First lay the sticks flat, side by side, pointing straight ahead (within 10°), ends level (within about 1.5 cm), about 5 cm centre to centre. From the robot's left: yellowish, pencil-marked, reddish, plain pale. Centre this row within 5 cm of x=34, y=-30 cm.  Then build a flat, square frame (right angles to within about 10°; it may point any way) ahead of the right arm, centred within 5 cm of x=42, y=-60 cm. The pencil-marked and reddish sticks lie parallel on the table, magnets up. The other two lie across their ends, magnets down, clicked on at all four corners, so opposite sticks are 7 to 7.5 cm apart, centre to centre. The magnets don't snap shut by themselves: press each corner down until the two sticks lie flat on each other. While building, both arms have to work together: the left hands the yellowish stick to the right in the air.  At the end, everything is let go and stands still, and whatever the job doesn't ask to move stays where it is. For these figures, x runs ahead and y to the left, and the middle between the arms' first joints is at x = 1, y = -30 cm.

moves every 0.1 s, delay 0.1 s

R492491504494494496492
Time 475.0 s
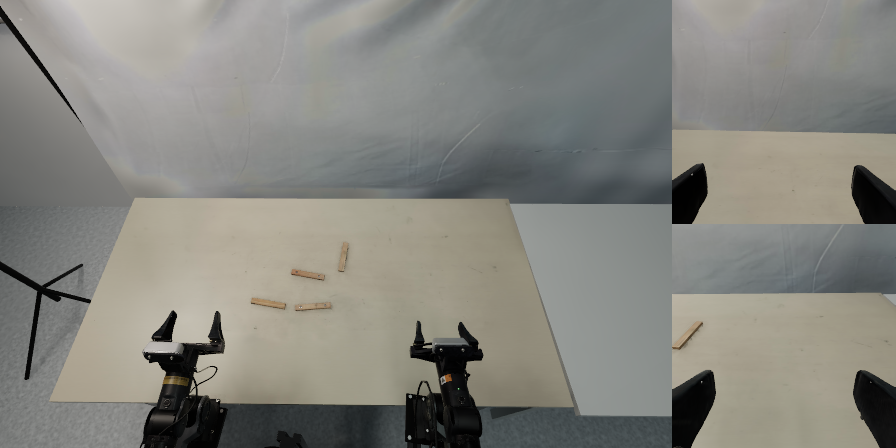C556 R562717320503531595600502496100 L416702323503503600600499497100

R484482507488488492492
R470471519480478485484
R461466529475471480487
R452473539474468478482
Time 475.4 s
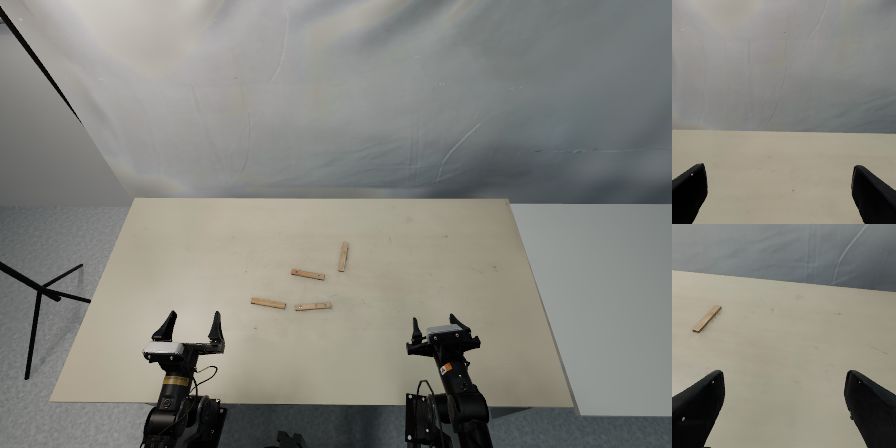C556 R552707326487552584597488522078 L416702323503503600600499497100

R447482543475466478488
R443496544476467479484
R440506542478467480490
R438517538481469482486
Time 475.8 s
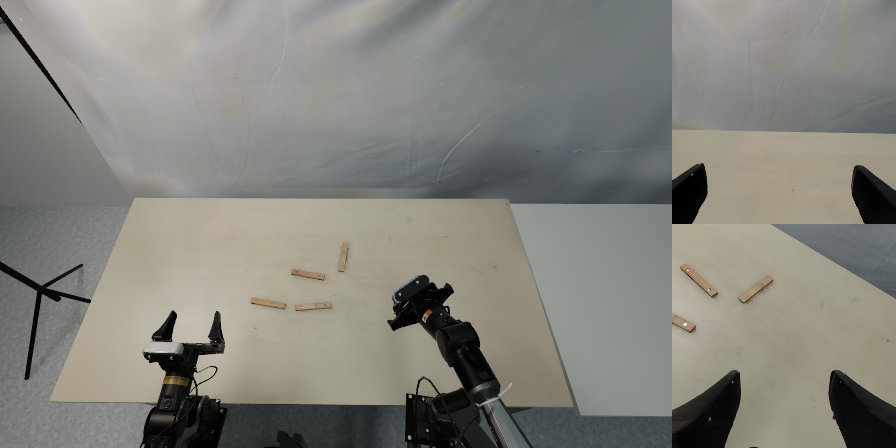C556 R536704339476574563580478556060 L416702323503503600600499497100

R438524534482470484491
R438532528483471485488
R438535523485472486492
R439542516486473486489
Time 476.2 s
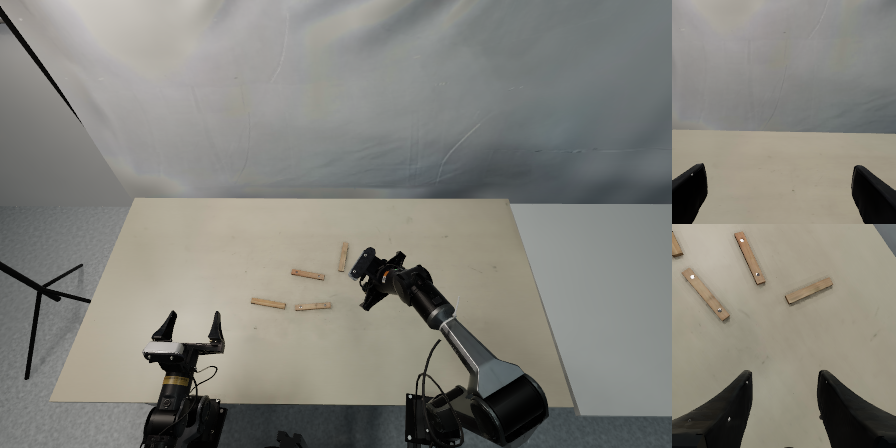C556 R516713350474589538553480582044 L416702323503503600600499497100

R441546511486474487492
R444550505487475488495
R447553501487475488500
R450554495488476489500
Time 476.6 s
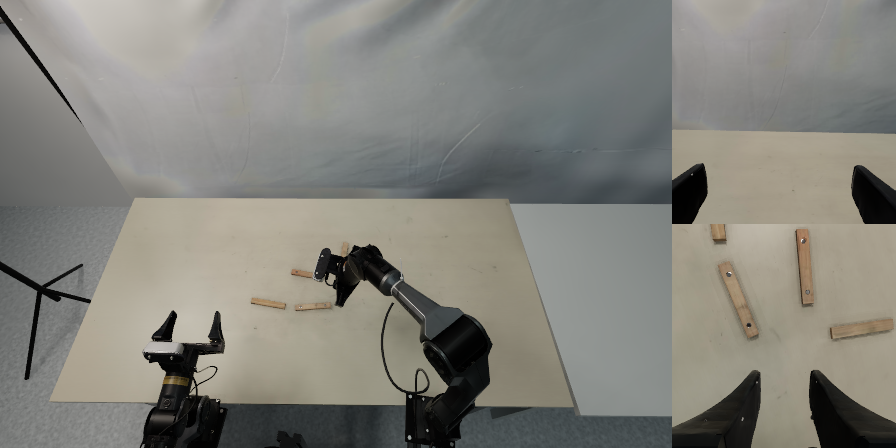C556 R497728353479596518524487596036 L416702323503503600600499497100

R453555491488477490500
R463547489490481492500
R472539488492485494500
R482528490494490496500
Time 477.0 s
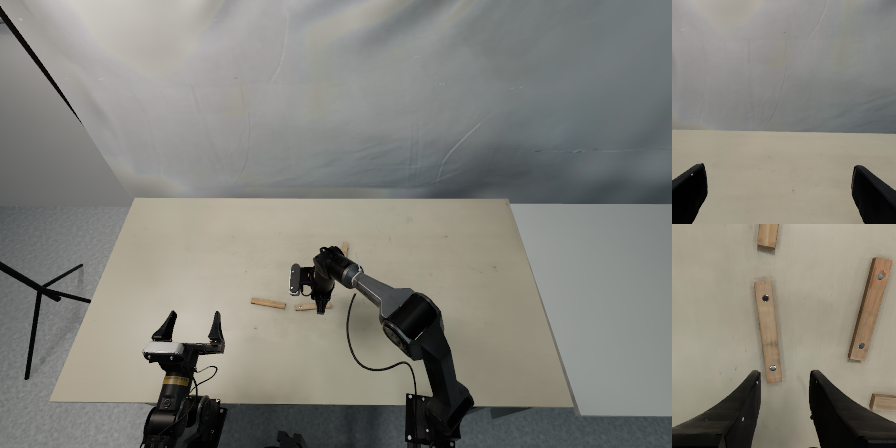C556 R482746350486599503499497600036 L416702323503503600600499497100

R488520493495493497500
R493513495496495498500
R495509496497496498500
R497506497498498499500
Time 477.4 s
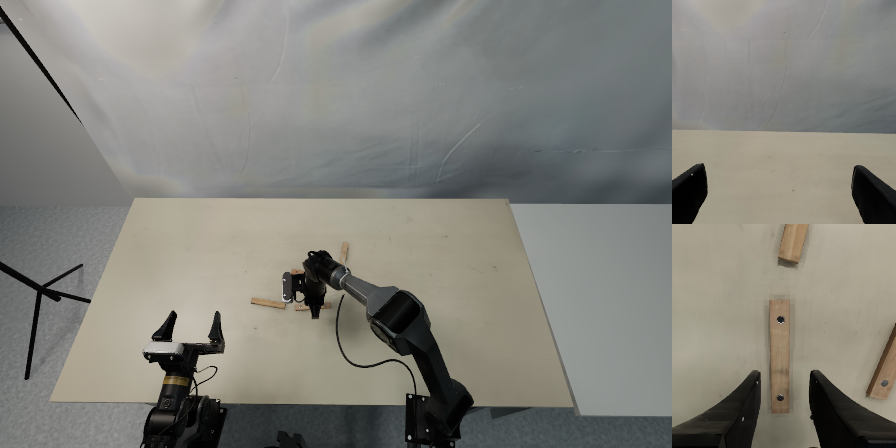C556 R480749349488599500494499600036 L416702323503503600600499497100

R498504497
R499503498
R500503498
R500503498
R500503498
R500503498
R500503498
R500502498
R500502498
R500502498
R500502498
R500502498
R500502499
hold
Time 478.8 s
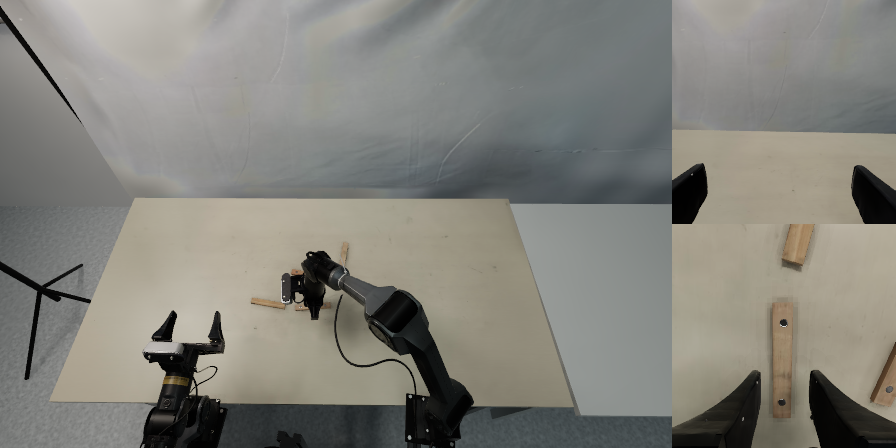C556 R479750349489599499494500600036 L416702323503503600600499497100

hold
hold
hold
R500510500
R500521500
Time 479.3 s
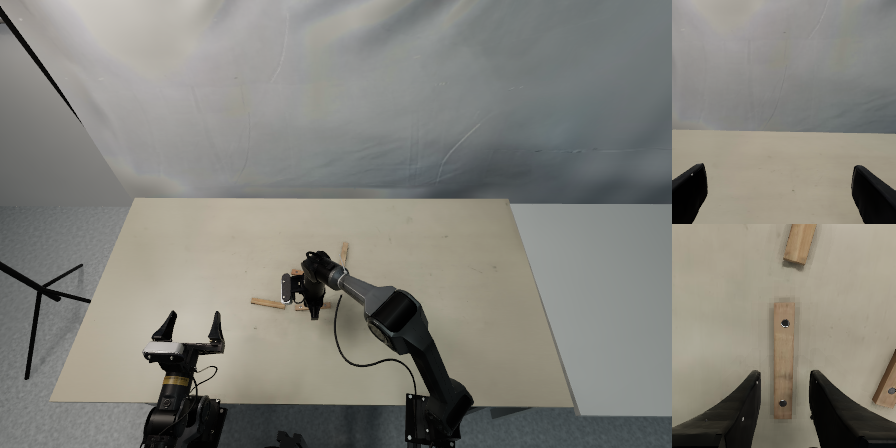C556 R479751349489599499493501600036 L416702323503503600600499497100

R500526500
R501525500
R501519500
R500515500
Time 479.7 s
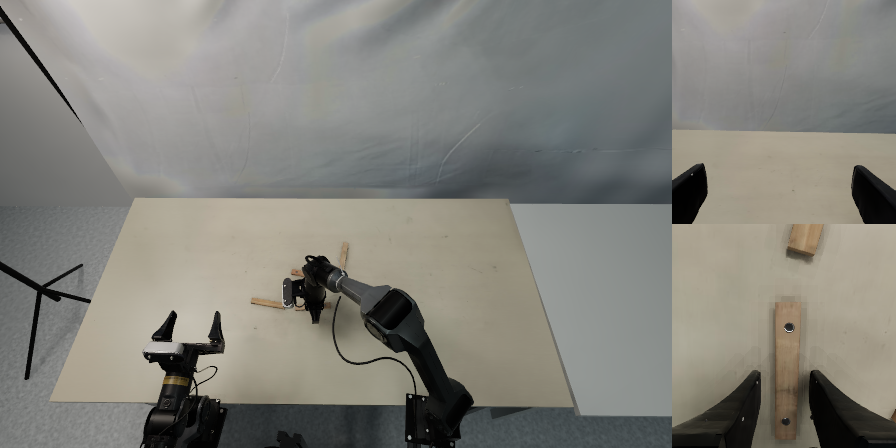C556 R480758348490599498493502600036 L416702323503503600600499497100

R500509500
R500505500
R500503500
R500503500
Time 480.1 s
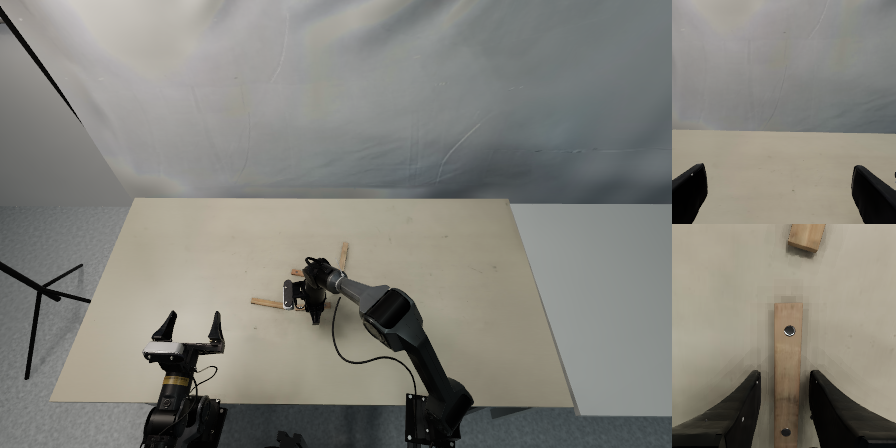C556 R480760348489599498493501600036 L416702323503503600600499497100

R500503500
R500504500
R500504500
R500503500
R501503500
R501503499
R501503499
R501503499
R501503499
R501503499
R501502499500500499472
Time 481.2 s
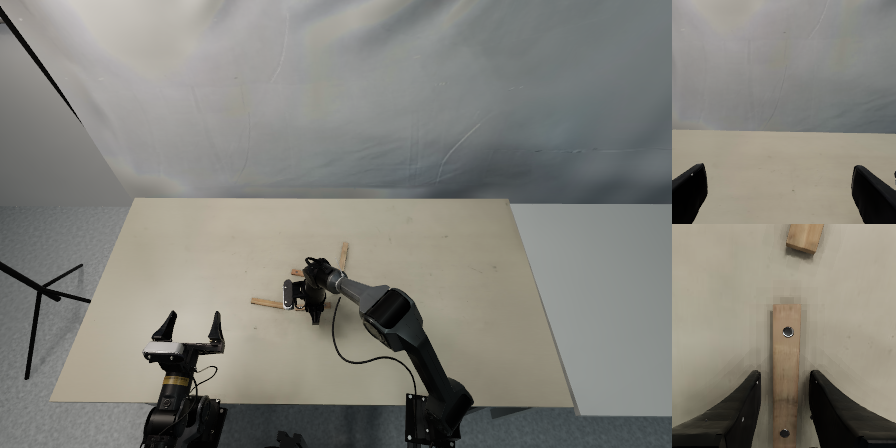C556 R480760348489599498493501600036 L416702323503503600600499497100

R501500500500500499472
R501500499499500499485
R502500498499500499492
R501493499500500499492
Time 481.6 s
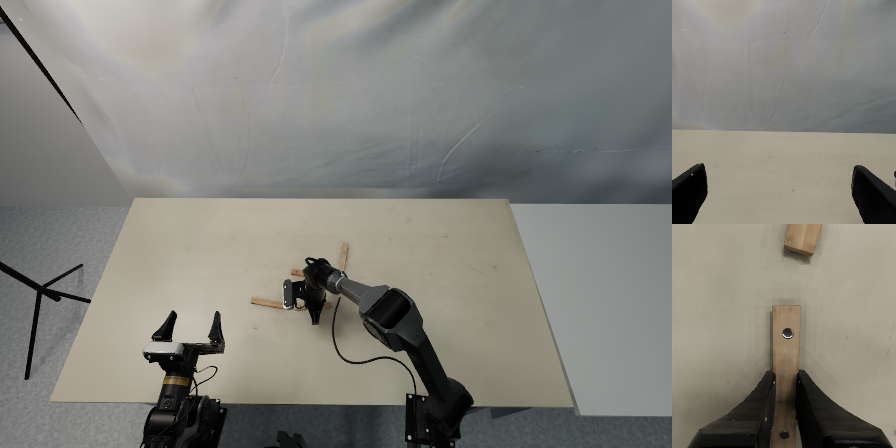C556 R479760349489599499493500600016 L416702323503503600600499497100

R501487499500500499492
R502480501500514499490
R502473503500528500490
R502473507501543500490
R503477509501551500490
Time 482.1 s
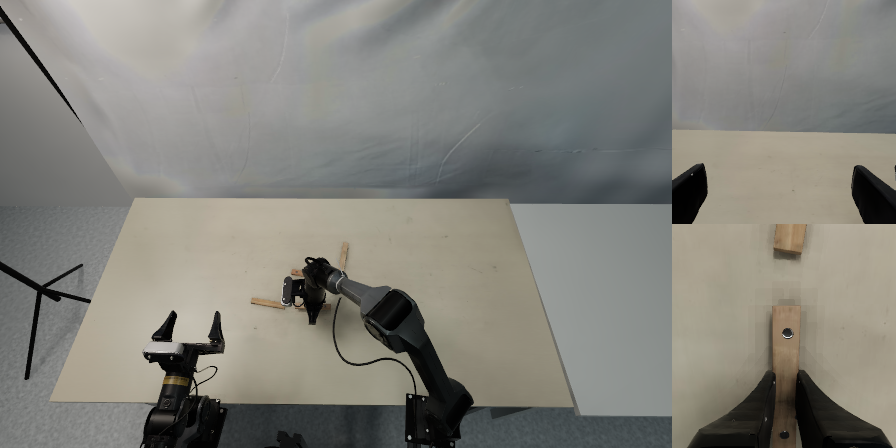C556 R479755348489599500517501599016 L416702323503503600600499497100

R505484509501554500490
R505488509501556500490
R506490509502556500490
R506492509502556500490
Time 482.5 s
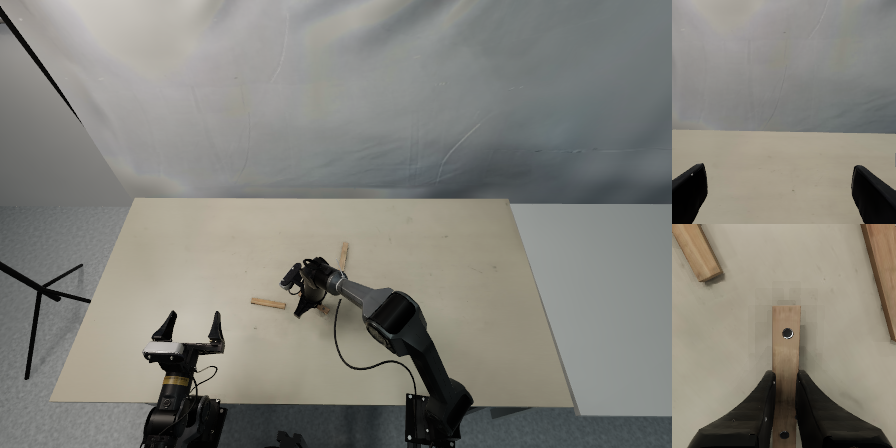C556 R481754350494600506570500572016 L416702323503503600600499497100

R505494510502556500490
R505496510502556500490
R504502509502547500490
R504510507501539499490
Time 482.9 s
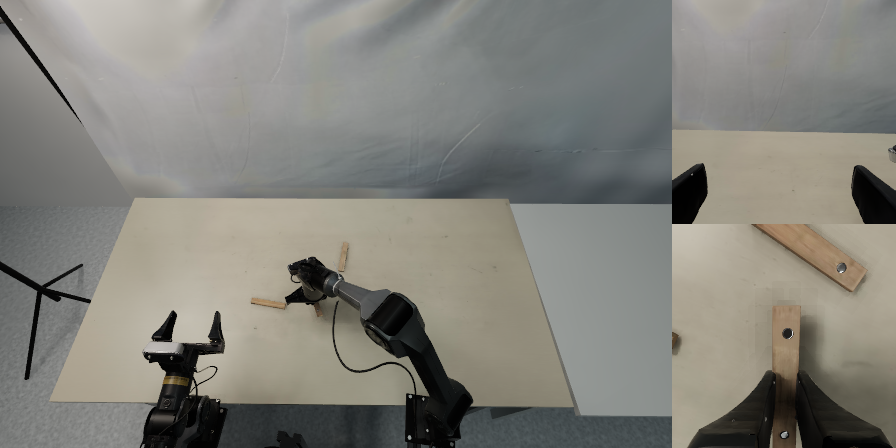C556 R481754352498599511598500519016 L416702323503503600600499497100

R504514505501523498490
R503515504501512499490
R502510504501504499490
R501507504
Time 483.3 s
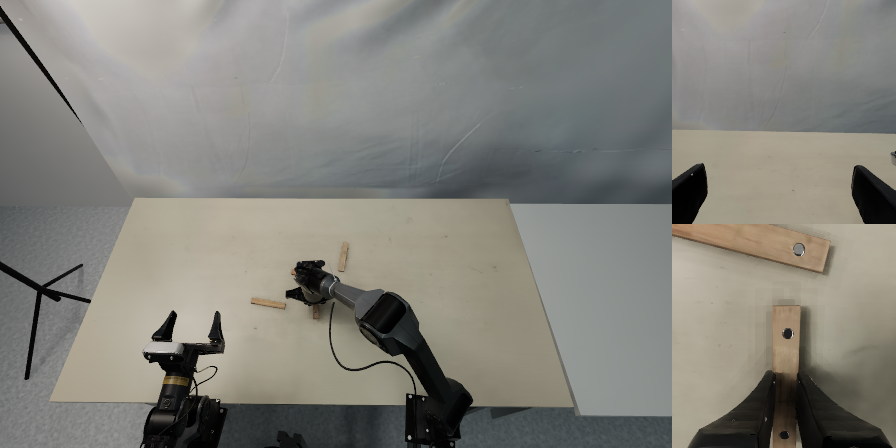C556 R482759352502600510600498500016 L416702323503503600600499497100

R501503504
R501502504
R502502503
R502501503
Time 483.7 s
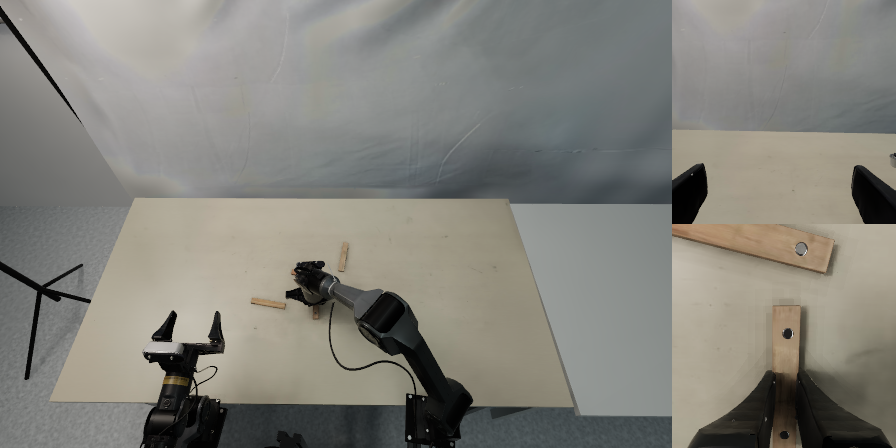C556 R482760353502599510600498500016 L416702323503503600600499497100

R502501503
R502501503
R502501503
R502501503
R502501502
R502501502
R502501502
R501501502
R501501502
R501501502
R501501502
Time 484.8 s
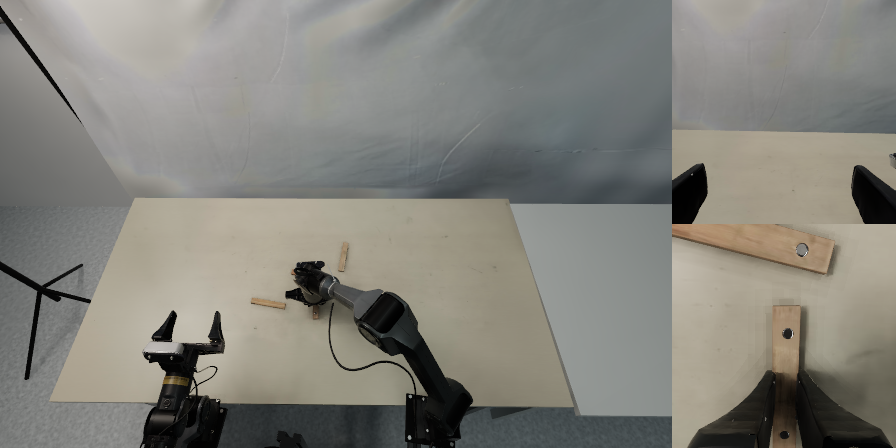C556 R482760353502599511600498500016 L416702323503503600600499497100

R501501501
R501501502
R501501502
R501501502
R501501501
R501501502
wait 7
R501500500500500500514
R500499499500500500511
R500498499500500500523
